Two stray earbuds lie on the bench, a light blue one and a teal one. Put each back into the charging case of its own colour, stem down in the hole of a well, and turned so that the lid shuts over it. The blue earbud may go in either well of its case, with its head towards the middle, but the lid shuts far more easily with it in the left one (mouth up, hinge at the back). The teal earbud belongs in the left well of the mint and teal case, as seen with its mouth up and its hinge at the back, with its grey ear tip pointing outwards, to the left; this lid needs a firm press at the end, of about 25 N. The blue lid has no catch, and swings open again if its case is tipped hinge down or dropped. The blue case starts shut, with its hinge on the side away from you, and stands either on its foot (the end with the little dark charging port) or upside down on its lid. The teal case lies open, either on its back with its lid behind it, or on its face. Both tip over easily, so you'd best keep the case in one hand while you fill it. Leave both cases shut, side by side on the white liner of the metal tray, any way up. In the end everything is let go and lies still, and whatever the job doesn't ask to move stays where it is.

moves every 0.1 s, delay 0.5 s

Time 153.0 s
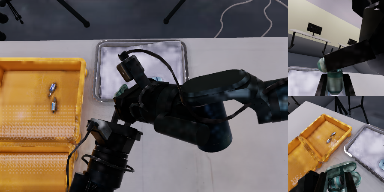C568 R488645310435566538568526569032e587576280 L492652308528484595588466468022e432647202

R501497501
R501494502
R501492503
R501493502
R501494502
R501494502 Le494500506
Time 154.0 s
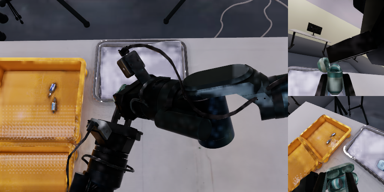C568 R489642311436566538568526569030e587572280 L492652308527484595588466469022e432647202

R497496501492515497500 L498501500503499508490
R497496501492515497500 L498501501503499509490
R497496502496509498500 L499502501501499505490
R498497501496508499500 L499501500501499504490
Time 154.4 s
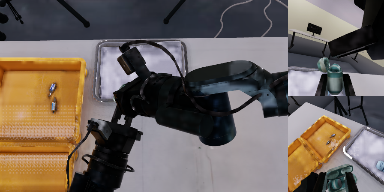C568 R490642312439568540572526564030e586571280 L492651308528483595589468468022e431647203

R500498502494511498500e492502503 L499501500502500506490
R498496502494509498500e492504503 L499501501502500506490
R498497501493509499500 L499501501502499506490
R500498501493510499500 L499500501502499506490
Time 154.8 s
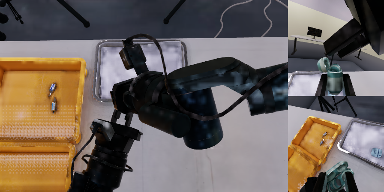C568 R490641313451576544585529545030e580569283 L492651308528483594593479468022e431647203

R499497502494510499500 L499501500502499505490
R499497502492512498500 L499500500502499506490e505500495
R499498501489513498500 L499501501503499508490e507500493
R498497501488514498500e487507504 L498500501503499508490
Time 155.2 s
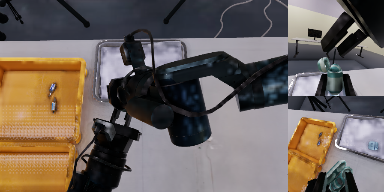C568 R490641313459581543591529531030e577569284 L492651308529483594594487468022e431647202

R499497502488514498500e487510504 L498501501503499509490
R498499500487513498500 L499500501503499508490
R499499501487513498500 L499499501503499508490
R499497501487512499500 L499499500503499508490e508500493
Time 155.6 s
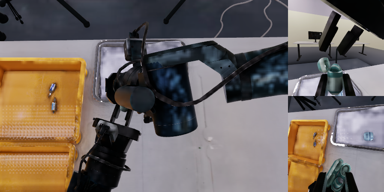C568 R491640314471588537596528507030e571568285 L491652308530483594595499469022e432647201

R499497501486512499500 L499499500503499508490e509500492
R499498501492507499500e491508502 L498499501502499504490
R498498500e497507501 L499498501
hold
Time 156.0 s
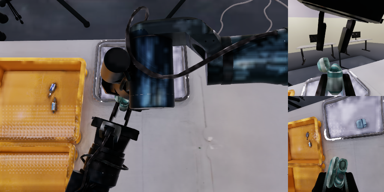C568 R491640314481595524596524483030e566570286 L491652308532483593595513470022e434647199

hold
hold
hold
hold
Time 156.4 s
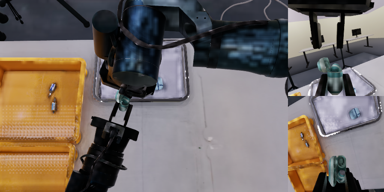C568 R491640314484597516594520473030e563571287 L491652308532483593594519472022e436647198

hold
hold
R498506498501501499510
R497510495501501499510
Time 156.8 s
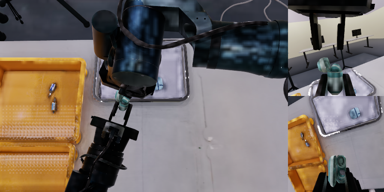C568 R491639314484597516594520473030e563572287 L491652308532483593594519472022e435647198

R497513493501501499506
R498510496
R503507496
R507504497
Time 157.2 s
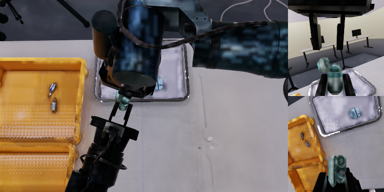C568 R490640314484597517594520472034e562572287 L491652308532483593594519472022e435647198

R507503498
R507500499
R508499499e507505499
R509500499e507505499
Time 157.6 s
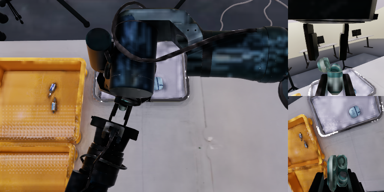C568 R490644312485597518594520472039e562573287 L491652308532483593594519472022e435647198

R508501499
R507501499
R506501498
R506502498
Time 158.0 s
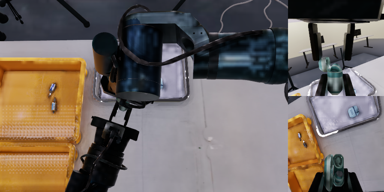C568 R492643311485597519594520472040e564574287 L491652308532483593594519471022e435647198

R506502498
R505502499
R504502499
R504503499
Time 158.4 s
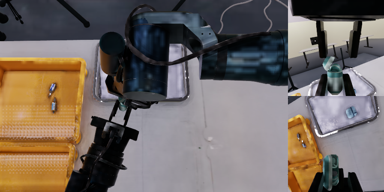C568 R494643311485597518594520472040e567574286 L491652308532483593594519471022e435647198

R504503499
R504503499
R503502499
R503502499
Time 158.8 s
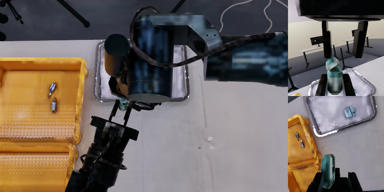C568 R496644310485597518594520472040e568575286 L491652308532483593594519472022e435647198

R503502500
R502503500
R502503499
R502503499
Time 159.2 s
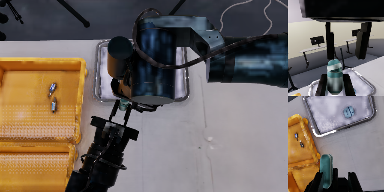C568 R497644310485597518594520472040e569575286 L491652308532483593594519472022e435647198

R502503499
R502503499
R502504499
R503505498
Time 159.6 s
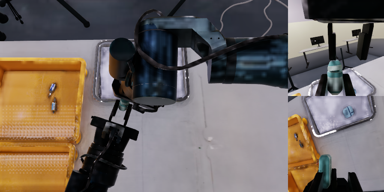C568 R497645310485597518594520472040e570575286 L491652308532483593594519472022e435647198

R502504498
R502503498
R502503499
R502503499
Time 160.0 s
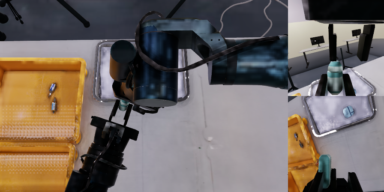C568 R497645310484597519594520472040e570575286 L491652308532483593594519471022e435647198

R502503498
R502503498
R502503499
R502502499
R502502499
R502502499
R502502499
R502502499
R502502499
R502502499
R502502499
R503498500
R504494501
R499496506503500498500
R493499510506501498500 L501502499
R490501509506501498500 L501504499
R491502508505501498500 L501503499
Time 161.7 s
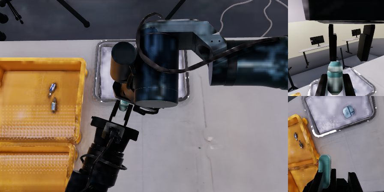C568 R498645310484597519594521472040e570575286 L491652308532483593594519471022e435647198

R492502508505501498500 L501502499
R493501507505501499500
R494499507504501499500 L500502500
R496499505 L500502500
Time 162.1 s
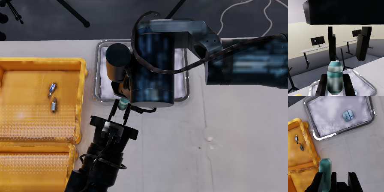C568 R496645312487596524594520472040e567574286 L490651309531482593594519472022e435647198

R497501503
R498503501
R497504500
R497504500
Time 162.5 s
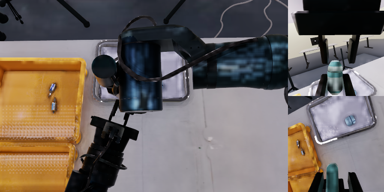C568 R493646315490595530594519471040e563575287 L491651308532482593594519472022e435647198

R497503500
R498503501
R498502501
R498502501
